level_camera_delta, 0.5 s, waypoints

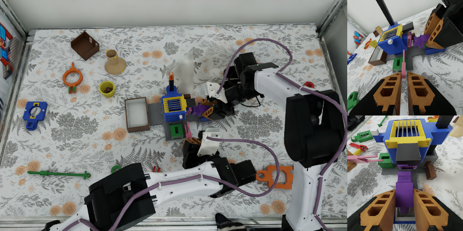R 93 799 385, -77 63 -12, -13 4 99, 28. L 43 775 270, -33 47 82, 92 37 15, 6. Camera 845, -1 91 42, 100 1 0

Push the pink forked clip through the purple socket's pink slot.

R498497504503501498489 L500500500500500500494
